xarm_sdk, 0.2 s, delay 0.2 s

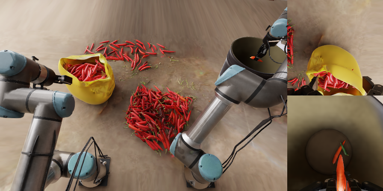R 634 -691 334, 0 1 -100, -87 50 0, 17. L 321 417 422, 48 0 -88, 0 100 0, 87. Camera -157 36 1031, 56 -2 -83, 1 -100 3
right.set_servo_cartesian([633.9, -691.5, 334.4, 179.8, 0.3, -119.8])
right.set_gripper_position(162)
left.set_servo_cartesian([321.2, 417.1, 422.2, -180.0, 28.6, -179.7])
left.set_gripper_position(845)

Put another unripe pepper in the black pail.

right.set_servo_cartesian([634.7, -692.1, 332.7, 179.9, 0.3, -119.9])
right.set_gripper_position(174)
left.set_gripper_position(846)
